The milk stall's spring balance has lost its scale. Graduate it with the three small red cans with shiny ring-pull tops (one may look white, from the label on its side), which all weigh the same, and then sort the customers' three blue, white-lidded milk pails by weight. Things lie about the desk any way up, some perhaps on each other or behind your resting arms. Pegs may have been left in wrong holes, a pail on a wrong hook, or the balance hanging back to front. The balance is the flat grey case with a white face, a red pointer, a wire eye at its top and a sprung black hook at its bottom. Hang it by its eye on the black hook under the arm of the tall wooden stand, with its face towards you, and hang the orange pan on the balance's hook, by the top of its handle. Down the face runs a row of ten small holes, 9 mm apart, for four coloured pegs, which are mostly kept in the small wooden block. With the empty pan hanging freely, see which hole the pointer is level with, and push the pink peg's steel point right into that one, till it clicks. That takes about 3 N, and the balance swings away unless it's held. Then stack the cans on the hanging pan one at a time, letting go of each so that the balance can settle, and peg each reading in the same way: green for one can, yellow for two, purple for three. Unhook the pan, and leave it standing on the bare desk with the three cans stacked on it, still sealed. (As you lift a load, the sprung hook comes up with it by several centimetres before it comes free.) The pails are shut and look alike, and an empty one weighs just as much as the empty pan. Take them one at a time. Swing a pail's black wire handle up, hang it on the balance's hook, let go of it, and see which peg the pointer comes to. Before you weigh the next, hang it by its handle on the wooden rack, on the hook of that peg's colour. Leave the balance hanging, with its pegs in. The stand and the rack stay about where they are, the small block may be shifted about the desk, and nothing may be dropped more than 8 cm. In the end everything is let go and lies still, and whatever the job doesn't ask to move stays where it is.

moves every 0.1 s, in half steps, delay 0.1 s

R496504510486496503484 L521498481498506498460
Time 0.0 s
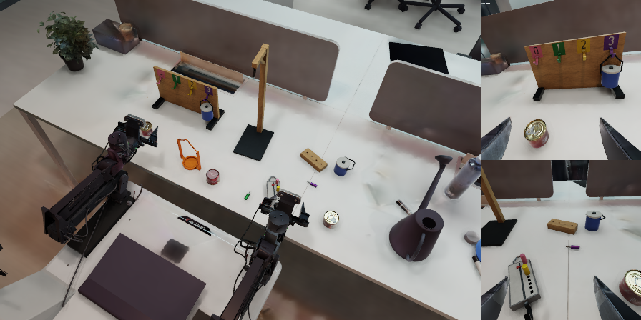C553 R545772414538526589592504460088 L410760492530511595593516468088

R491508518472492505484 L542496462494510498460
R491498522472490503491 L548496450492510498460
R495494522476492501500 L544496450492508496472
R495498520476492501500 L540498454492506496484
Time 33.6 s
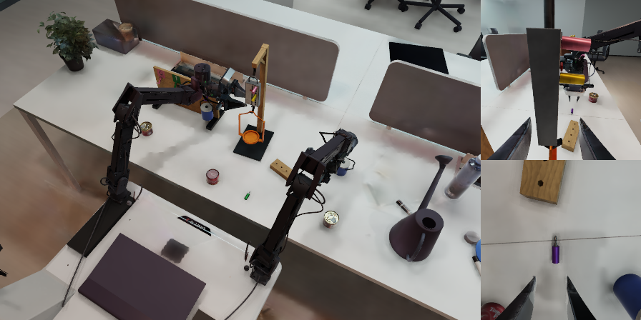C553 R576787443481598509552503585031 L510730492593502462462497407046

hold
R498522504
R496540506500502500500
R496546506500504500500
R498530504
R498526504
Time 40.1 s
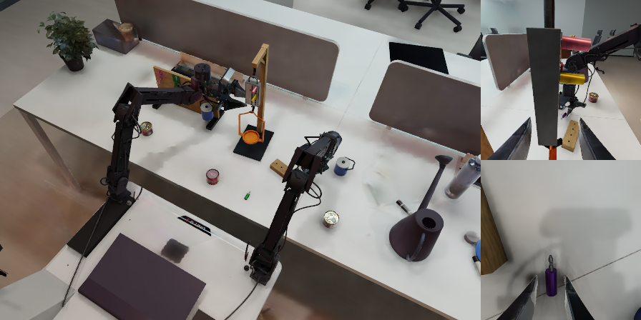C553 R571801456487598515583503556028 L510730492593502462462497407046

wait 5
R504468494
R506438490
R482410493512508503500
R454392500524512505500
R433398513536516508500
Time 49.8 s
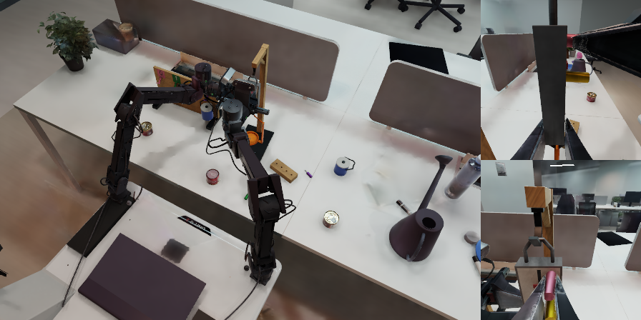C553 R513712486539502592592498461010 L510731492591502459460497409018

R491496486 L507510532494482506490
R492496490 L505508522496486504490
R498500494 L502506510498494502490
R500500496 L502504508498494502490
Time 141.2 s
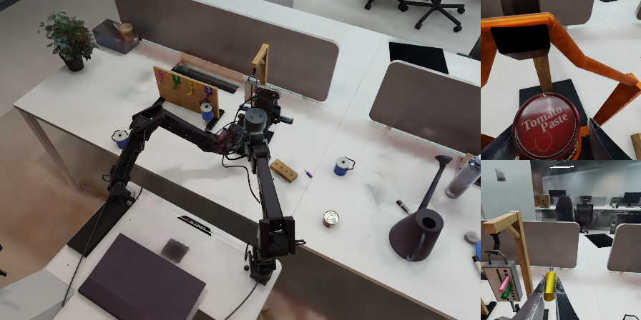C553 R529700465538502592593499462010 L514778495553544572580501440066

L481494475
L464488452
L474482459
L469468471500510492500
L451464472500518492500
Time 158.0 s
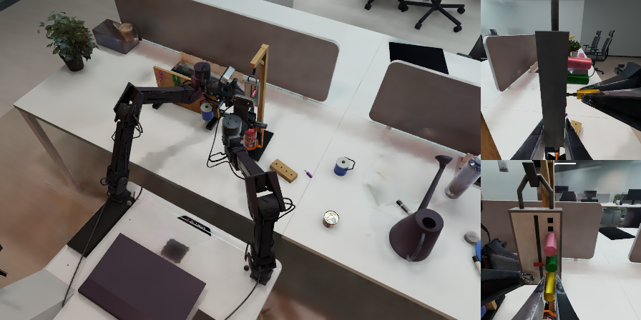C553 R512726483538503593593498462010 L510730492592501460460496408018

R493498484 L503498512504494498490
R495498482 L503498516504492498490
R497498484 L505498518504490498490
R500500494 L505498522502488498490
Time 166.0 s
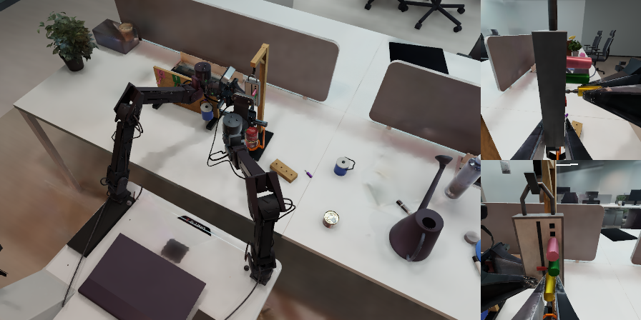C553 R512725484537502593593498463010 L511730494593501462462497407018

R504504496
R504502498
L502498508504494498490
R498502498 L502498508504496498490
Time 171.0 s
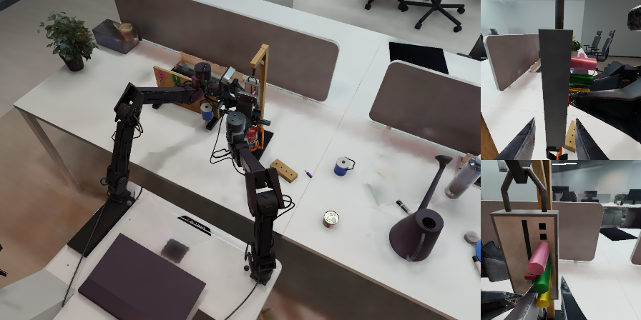C553 R515726487538502593593498462020 L510730493592501462462497408038

hold
hold
hold
hold
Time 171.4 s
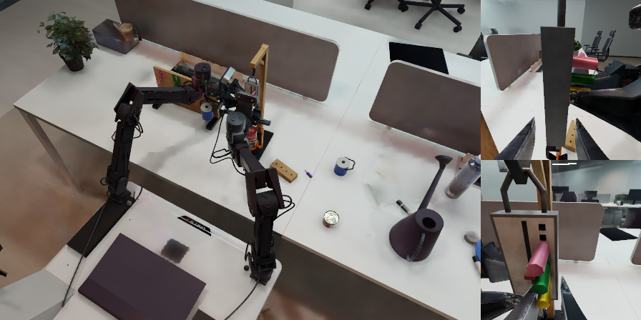C553 R515726487538502593593498462020 L510731493593501462462497407038

hold
R489502472500500500540 L476498509502500500508
R478502443500500500540 L453498520502500500508
R480500455500500500540 L459498516500502500505
R506518460498510502521 L463498512500504500500
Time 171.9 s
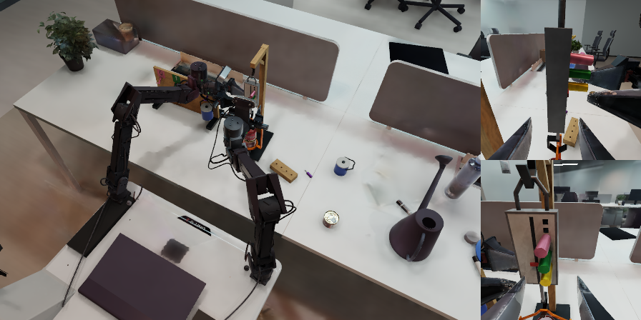C553 R512725481537502593593499463059 L506730496593501463463496407046

R526540451494518504508 L464500506500508500500
R533546441494524506500 L456498510500510500500
R536544446494524508500 L470498507500506500500
R542548450494526508500 L488500497
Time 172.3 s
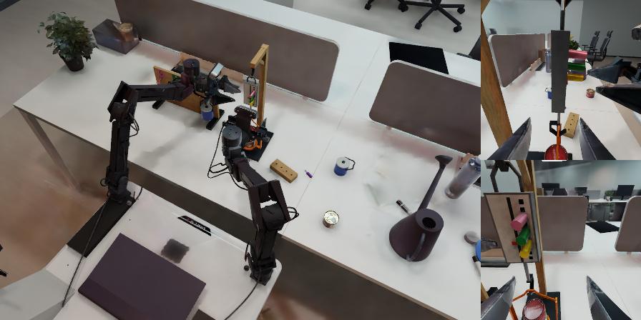C553 R516731472546505589589500454073 L499730499592501461461496408046

R544554450494526508500 L498500492
R532540465494518504500 L498500494
R532538465494518504500 L498500496
R538546458494522506500
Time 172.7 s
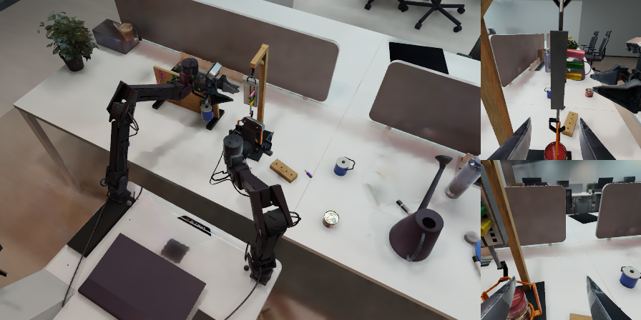C553 R523737464557508581582503442073 L498730499592501460460496408046

R544556450492526508500
R532542465492518504500
R532540463492518504500
R538548456492522506500
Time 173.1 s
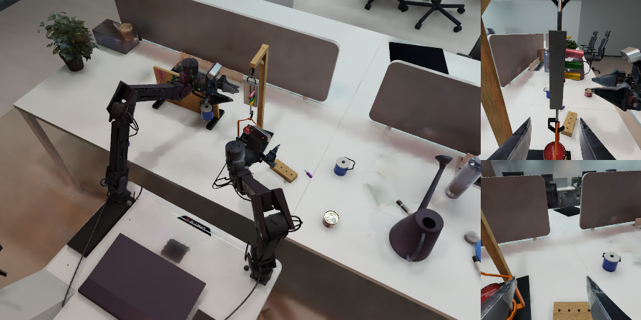C553 R530744456567513573573505432073 L498730498591501459459496409046

R544556448492526508500
R532542463494520504500
R530540461494520504500
R538546454492522506500
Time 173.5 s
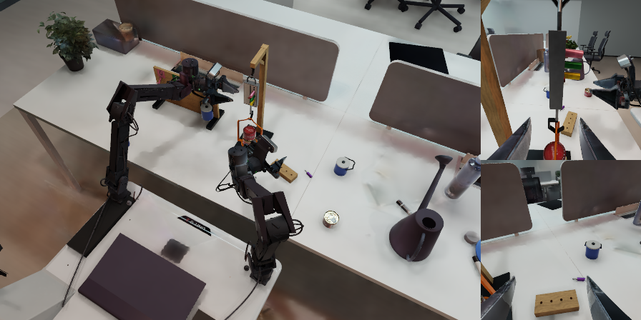C553 R536751448575518563563507423073 L498730498591501459459496409046

R544556444490526506500
R532542459492520504500
R532540459492520504500
R538546452492522504500
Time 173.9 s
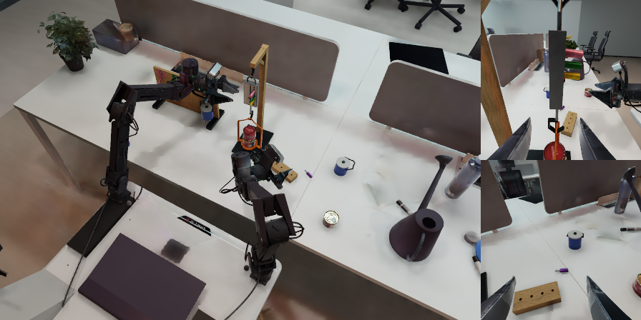C553 R543758441582524553553507415073 L498730498591501459459496409046

R547554442490526504500
R532538457492520502500
R532536457492520502500
R538544450490524504500
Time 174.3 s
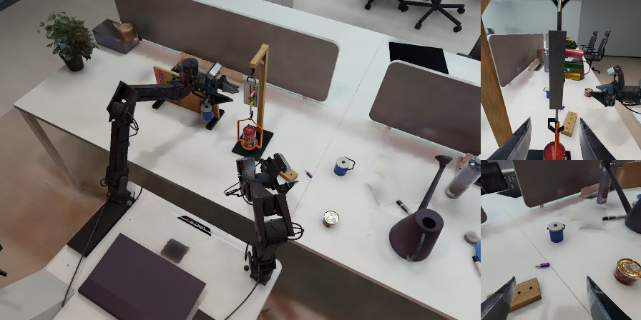C553 R549765434586528542542507410073 L498730498591501459459496409046

R545552442490526504500
R530540455490518502500
R530538457492518504500
R536544450490522506500
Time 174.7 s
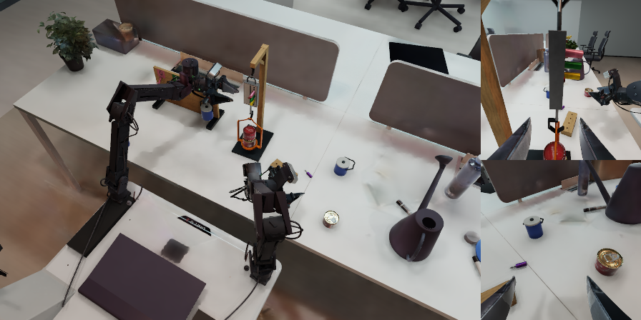C553 R556772426590532529528507404073 L498730498591501459459496409046

R541554442488524505500
R526540457490516504500
R526538457490516504500
R532542453490520506500
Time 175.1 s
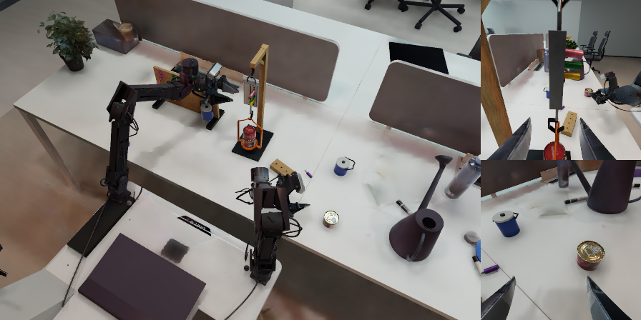C553 R562778419592536517516505401073 L498730498591501459459496409046

R534546449488520505500
R526538457490516504500
R515524471492510502500
R511520476492508502500
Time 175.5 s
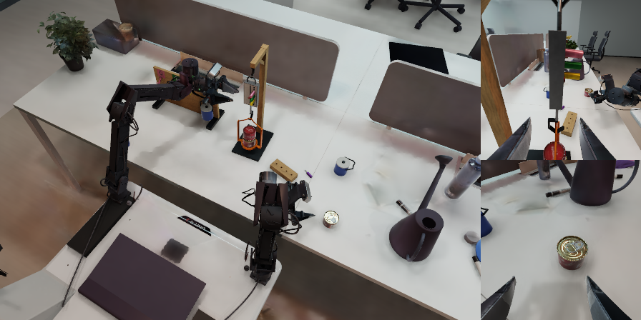C553 R567785412592540505504503400073 L498730498591501459459496409046

R513520475492508502500
R513522475492508502500
R511518476492506502500
R509516478492506502500
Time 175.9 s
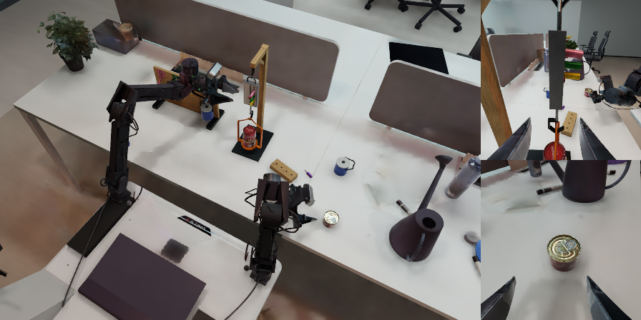C553 R569787409591541501500502400073 L498730498591501459459496409046

R507516478492506502500
R507516478492504502500
R507516478492504502500
R505514482492504502500
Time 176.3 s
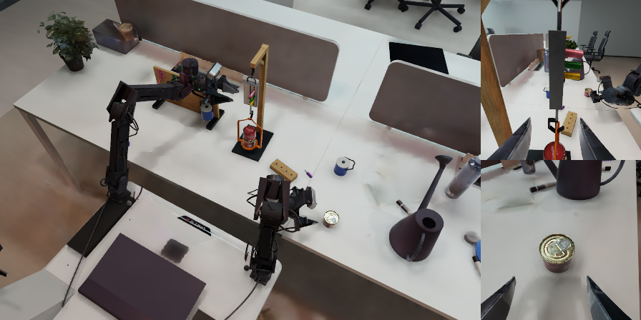C553 R571789407590543497496502400073 L498730498591501459459496409046

R503510486490502500500
R501508488490500500500
R500504490492500500500
R500504490492500500500
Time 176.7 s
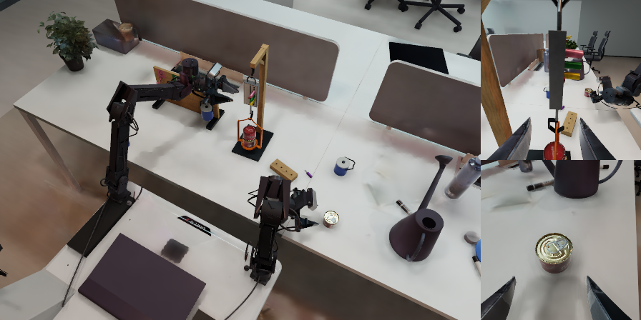C553 R571789406590543496495502400073 L498730498591501459459496409046

R498504490492500500500
R498504490492500500500
R500502492
R500500494
hold
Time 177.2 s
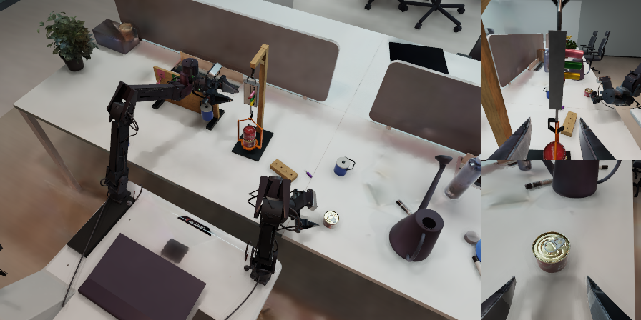C553 R571790406590543495495499400073 L498730498591501459459496409046

hold
hold
hold
hold
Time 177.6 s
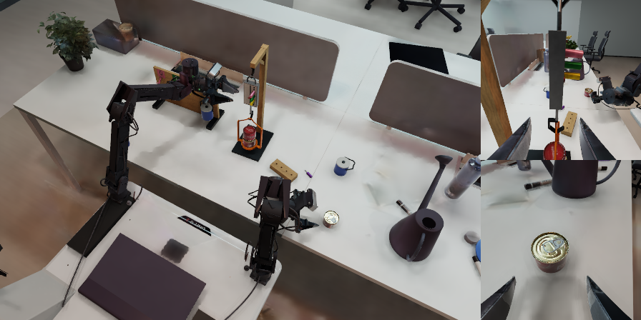C553 R571790405590543495495498400073 L498730498591501459459496409046

R516510503
R530522505502500498500
R542526508
R542522512
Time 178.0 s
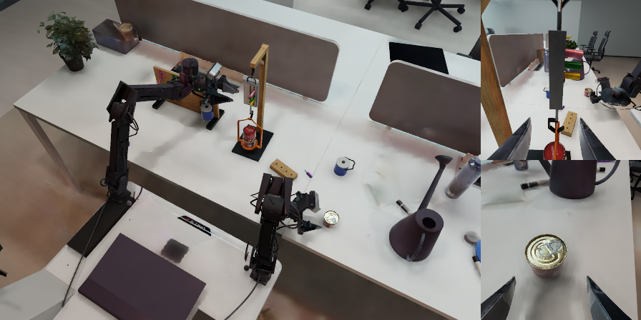C553 R575793404591542493494497400073 L498730498591501459459496409046

R535518516504496500500
R527514515
R519510513
R516508511
